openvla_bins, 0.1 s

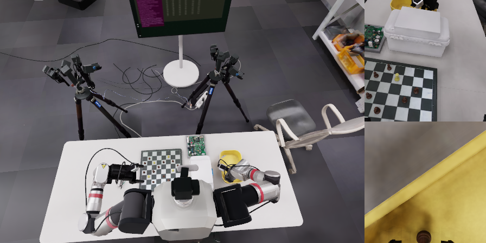R 354 409 1441, -6 44 90, 56 -73 40, 30. L -252 326 1197, 85 20 49, 16 78 -60, 86. Camera 1497, -1 -48 -88

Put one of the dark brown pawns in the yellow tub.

128 128 127 128 128 128 90 128 128 128 128 128 128 255
